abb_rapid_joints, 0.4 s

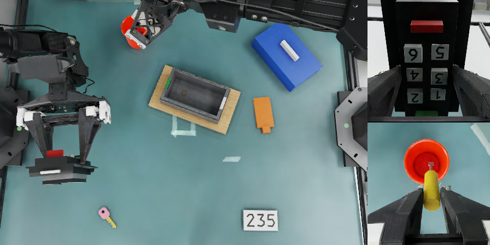R joints -19 28 -16 -10 50 17, 217 80 135, 28 40 -87, 85 -53 2, 15. L joints 25 1 47 -76 103 139, -95 197 219, -100 -10 2, -10 100 1, 48. Camera -149 -7 769, 21 1 -98, 0 -100 -1
T_ROB_R: MoveAbsJ [-18.6,27.6,-15.7,-10.5,49.9,17.0], vmax, fine, tool0;
T_ROB_R: g_MoveTo 15.1;
T_ROB_L: MoveAbsJ [24.7,1.2,46.7,-76.3,103.3,139.2], vmax, fine, tool0;
T_ROB_L: g_MoveTo 47.8;

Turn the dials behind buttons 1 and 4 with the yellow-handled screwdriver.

T_ROB_R: MoveAbsJ [-13.6,20.2,-14.1,-16.2,60.6,29.0], vmax, fine, tool0;
T_ROB_R: g_MoveTo 0.0;
T_ROB_L: g_MoveTo 3.6;
